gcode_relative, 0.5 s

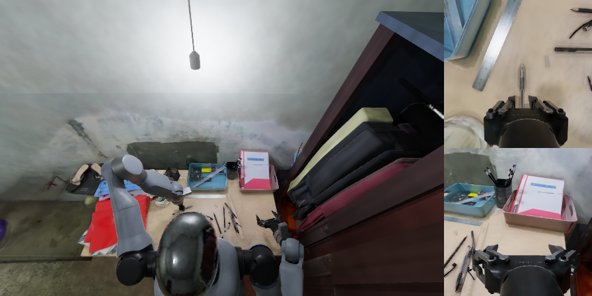R 292 -346 141, 78 21 -59, 25 -97 -2, 102. L 354 182 22, 0 -1 -100, -91 -42 0, 28. Camera -62 -65 1238, 62 -2 -79, 0 -100 2

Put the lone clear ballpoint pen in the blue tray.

T2 G91 G1 X0.2 Y0.4 Z-8.1 A0.0 B0.0 C0.0 S26.4
